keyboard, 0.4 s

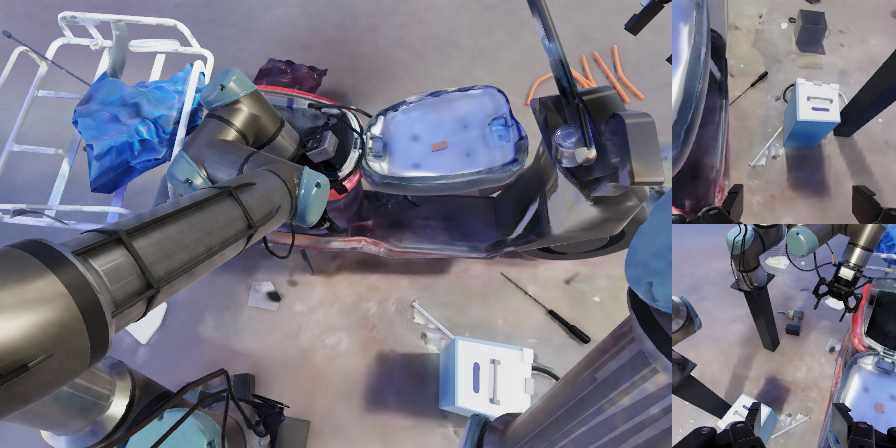R 339 361 392, -52 81 -27, -34 10 94, 62. L -55 686 358, 48 84 -24, -18 -17 -97, 87. Camera 1397, -8 90 43, 100 9 0

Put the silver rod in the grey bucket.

L> d20 f97 s47 k2 e2 j10
